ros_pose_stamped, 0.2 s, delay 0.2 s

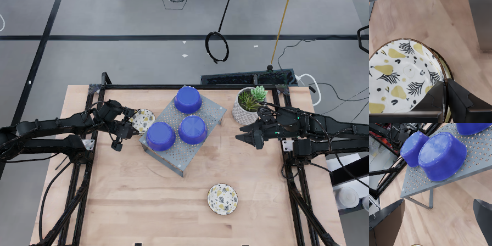R 30 -190 233, 10 89 -45, 68 -39 -62, 66. L 98 223 71, 11 -65 -75, -86 32 -40, 4. Camera -300 -5 1033, 42 2 -91, 1 -100 -1
right_pose: {position: {x: 0.0298, y: -0.1895, z: 0.2330}, orientation: {x: -0.802, y: -0.288, z: -0.230, w: 0.470}}
right_gripper: {position: 0.0658}
left_pose: {position: {x: 0.0982, y: 0.2226, z: 0.0709}, orientation: {x: 0.482, y: -0.803, z: 0.327, w: 0.127}}
left_gripper: {position: 0.0037}

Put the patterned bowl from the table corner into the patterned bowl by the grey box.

right_gripper: {position: 0.0662}
left_pose: {position: {x: 0.0970, y: 0.2221, z: 0.0710}, orientation: {x: 0.482, y: -0.803, z: 0.327, w: 0.127}}
left_gripper: {position: 0.0168}
